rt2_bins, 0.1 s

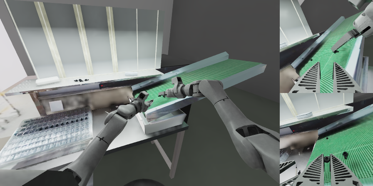R 547 -122 289, 75 44 -49, 37 -90 -23, 18. L 485 -30 282, 87 -44 -23, -50 -80 -35, 41. Base. Camera -238 28 695, 89 2 -45, 1 -100 -1

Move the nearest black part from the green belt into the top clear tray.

0 127 129 128 136 126 141 225 132 121 129 130 124 122 165 128 128 128
